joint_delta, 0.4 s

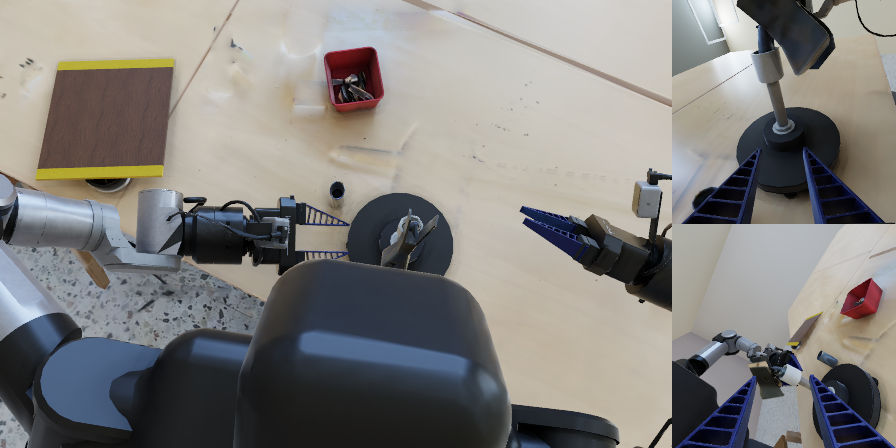R joints 3 -50 -14 -88 -141 85 -127, 307 -241 220, 33 94 3, 52 -16 -84, 55. L joints -60 69 -105 -111 -134 36 -82, 262 11 101, 14 -98 -17, -98 -11 -17, 43. Camera 92 -1 983, 21 3 -98, 14 -99 0

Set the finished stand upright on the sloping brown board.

R500500500500500500500501 L451449488559458536368499
